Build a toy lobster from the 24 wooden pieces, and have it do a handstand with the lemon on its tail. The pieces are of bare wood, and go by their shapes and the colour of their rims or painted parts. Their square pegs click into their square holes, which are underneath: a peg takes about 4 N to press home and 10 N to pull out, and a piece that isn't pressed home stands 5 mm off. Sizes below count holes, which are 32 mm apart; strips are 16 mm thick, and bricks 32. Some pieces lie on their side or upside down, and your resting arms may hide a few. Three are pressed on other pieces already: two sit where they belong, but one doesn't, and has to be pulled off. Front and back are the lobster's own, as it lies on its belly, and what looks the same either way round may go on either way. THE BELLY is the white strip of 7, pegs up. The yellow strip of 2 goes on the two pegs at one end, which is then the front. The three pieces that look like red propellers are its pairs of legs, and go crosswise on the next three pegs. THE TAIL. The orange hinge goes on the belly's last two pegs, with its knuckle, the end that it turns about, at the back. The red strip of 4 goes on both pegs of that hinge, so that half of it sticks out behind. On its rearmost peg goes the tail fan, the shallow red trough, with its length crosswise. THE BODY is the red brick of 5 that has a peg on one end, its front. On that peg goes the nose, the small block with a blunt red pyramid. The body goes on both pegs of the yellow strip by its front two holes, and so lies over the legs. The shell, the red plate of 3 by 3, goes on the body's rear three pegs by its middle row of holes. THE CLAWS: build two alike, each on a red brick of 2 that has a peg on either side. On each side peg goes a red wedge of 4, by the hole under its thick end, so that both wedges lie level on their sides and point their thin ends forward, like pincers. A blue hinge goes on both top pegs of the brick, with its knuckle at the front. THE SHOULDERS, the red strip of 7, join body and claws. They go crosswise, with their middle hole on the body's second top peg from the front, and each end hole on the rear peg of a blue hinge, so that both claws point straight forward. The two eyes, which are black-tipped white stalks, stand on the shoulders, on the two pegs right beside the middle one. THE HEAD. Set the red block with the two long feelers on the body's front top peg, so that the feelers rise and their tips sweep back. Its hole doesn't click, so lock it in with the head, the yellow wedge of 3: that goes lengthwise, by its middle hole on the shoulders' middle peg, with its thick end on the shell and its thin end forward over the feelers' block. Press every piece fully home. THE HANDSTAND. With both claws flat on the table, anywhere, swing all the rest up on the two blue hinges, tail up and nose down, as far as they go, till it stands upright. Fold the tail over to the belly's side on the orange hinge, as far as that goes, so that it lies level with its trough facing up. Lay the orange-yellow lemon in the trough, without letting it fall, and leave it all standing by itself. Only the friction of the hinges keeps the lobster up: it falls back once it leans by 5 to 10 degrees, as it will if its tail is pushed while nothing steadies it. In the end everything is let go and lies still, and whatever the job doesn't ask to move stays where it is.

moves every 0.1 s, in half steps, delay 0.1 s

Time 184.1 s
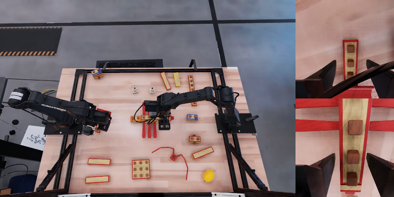C565 R525747332499600499498501600049 L430744320501600500404501528049

hold
R499452498
R502404499
R502410499
R504448501
R502482499
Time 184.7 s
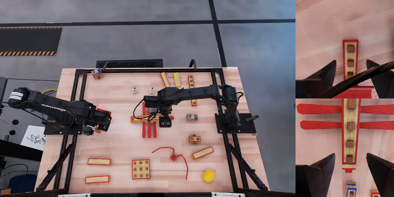C565 R524733332499600499498501600049 L430744320501600500404501528049

R500494500
hold
hold
R504502501
R516502504
